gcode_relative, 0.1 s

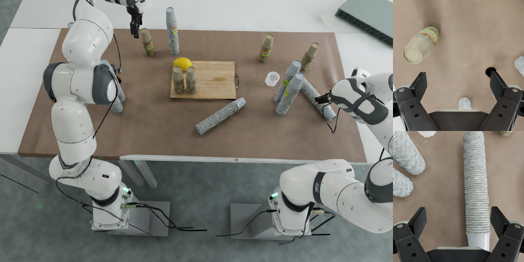R 412 -546 126, 44 25 -87, 49 -87 -1, 83. L 673 301 242, 1 12 -99, -100 7 0, 83. Camera -272 -6 1130, 44 2 -90, 3 -100 -1

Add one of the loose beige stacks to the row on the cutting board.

T1 G91 G1 X2.4 Y-3.4 Z-3.9 A0.1 B-0.2 C0.3 S83.3
T2 G91 G1 X9.0 Y-4.4 Z-4.4 A0.7 B0.0 C-1.8 S83.3
